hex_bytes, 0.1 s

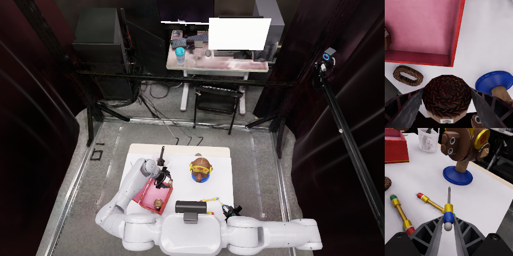R 184 1375 307, -45 53 71, 76 -18 62, 11. L -155 1343 444, 45 88 -13, 27 0 96, 58. Camera 1518, -1 84 54, 100 1 0

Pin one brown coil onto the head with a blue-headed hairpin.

85281D8078128027B7FFF7CD84580B7F47EC7F4CAC
